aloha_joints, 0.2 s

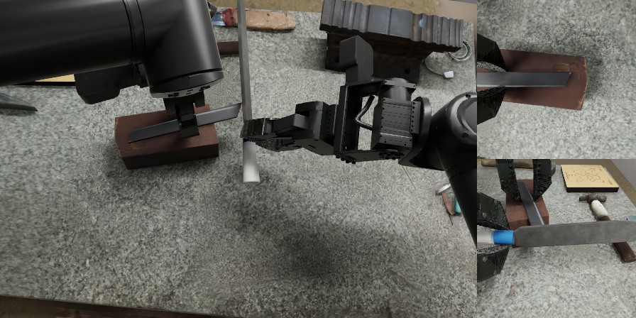R joints -35 -29 30 -80 -125 65 -44, 454 -23 78, 13 70 -70, 2 -71 -71, 19. L joints -98 17 -108 -82 -109 -73 23, 476 83 79, 0 0 -100, 95 32 0, 21. Camera 143 1 855, 33 -1 -94, 7 -100 3
[-1.702, 0.299, -1.879, -1.430, -1.903, -1.267, 0.398, 0.23, -0.616, -0.500, 0.522, -1.394, -2.184, 1.131, -0.761, 0.20]

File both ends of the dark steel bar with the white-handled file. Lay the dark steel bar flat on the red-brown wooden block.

[-1.702, 0.299, -1.879, -1.430, -1.903, -1.267, 0.398, 0.00, -0.615, -0.516, 0.516, -1.397, -2.197, 1.133, -0.767, 0.00]
